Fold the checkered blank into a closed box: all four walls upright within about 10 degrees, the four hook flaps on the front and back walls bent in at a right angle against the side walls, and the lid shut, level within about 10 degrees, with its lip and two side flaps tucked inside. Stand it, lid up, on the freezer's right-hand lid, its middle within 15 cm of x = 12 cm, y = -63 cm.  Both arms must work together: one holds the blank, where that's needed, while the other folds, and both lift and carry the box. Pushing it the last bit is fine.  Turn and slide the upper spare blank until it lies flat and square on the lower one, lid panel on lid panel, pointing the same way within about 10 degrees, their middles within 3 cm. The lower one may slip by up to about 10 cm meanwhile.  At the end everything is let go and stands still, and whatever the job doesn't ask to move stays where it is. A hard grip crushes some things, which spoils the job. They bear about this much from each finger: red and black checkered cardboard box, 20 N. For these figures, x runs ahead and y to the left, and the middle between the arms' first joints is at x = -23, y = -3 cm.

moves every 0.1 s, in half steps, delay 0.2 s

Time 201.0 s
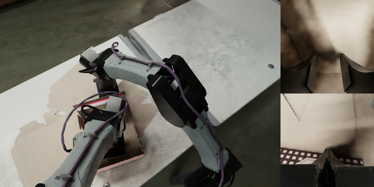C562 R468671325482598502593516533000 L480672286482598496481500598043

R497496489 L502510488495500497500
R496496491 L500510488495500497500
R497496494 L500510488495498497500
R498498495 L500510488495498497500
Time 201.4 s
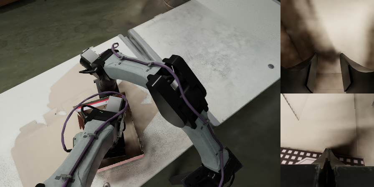C562 R468672324482598501593517533000 L480672286482598496481500598043

L502510488495500497500
L502510488495500497500
L500510488495500497500
L500510488495498497500
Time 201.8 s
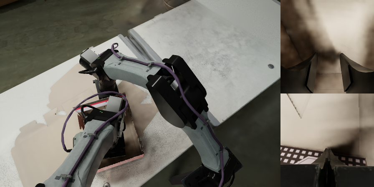C562 R468671323481598500592518533000 L480672286482598496481500598043

L500510488495500497500
R504502497497500498500 L502510488495500497500
R504502497493500496500 L501510489495500497500
R505504496490500494500 L501510489495500497500
R504504493487500495500 L500510488495500497500
R506508494488500493500 L500510488495500497500
R509518496490500492500 L500510488495498497500
R509522496490500492500 L501510489495498497500
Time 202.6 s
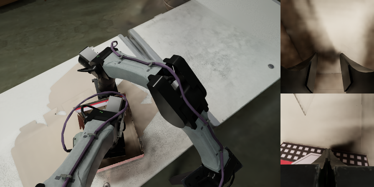C562 R467669323480598499592520533000 L480672286482598496481500598043

R511524497490500492500 L502510488495500497500
R511524497490500492500 L502510488495500497500
R508524493492498493500 L500510488495500497500
R510522494492500493500 L500510488495498497500
